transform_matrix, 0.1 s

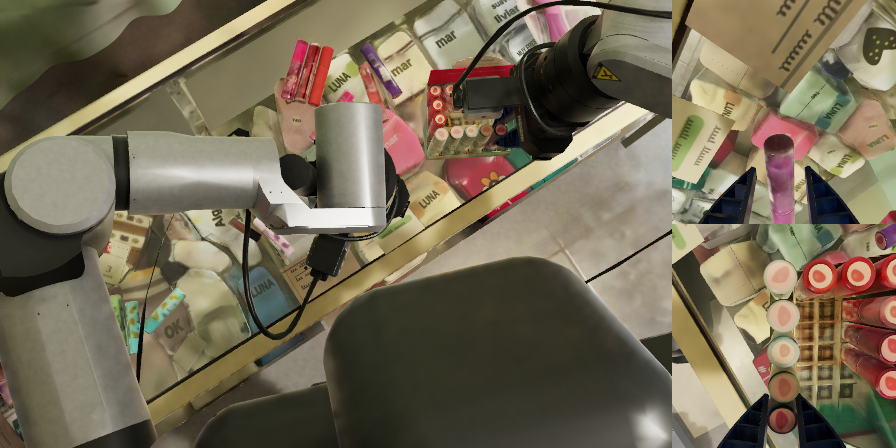R 337 -231 77, 4 25 -97, 99 -16 1, 16. L 315 -43 16, 14 -10 -99, 56 83 0, 31. Camera 106 40 950, 18 -4 -98, -23 -97 0
right matrix: 0.150 0.988 0.045 0.337 0.957 -0.156 0.245 -0.231 0.249 0.006 -0.968 0.077; gripper: 0.016
left matrix: -0.813 0.564 0.141 0.315 0.556 0.825 -0.100 -0.043 -0.173 -0.003 -0.985 0.016; gripper: 0.031

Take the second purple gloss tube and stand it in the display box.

right matrix: 0.149 0.988 0.045 0.337 0.957 -0.156 0.245 -0.231 0.249 0.006 -0.969 0.077; gripper: 0.000
left matrix: -0.815 0.562 0.140 0.315 0.553 0.827 -0.099 -0.043 -0.171 -0.004 -0.985 0.015; gripper: 0.028
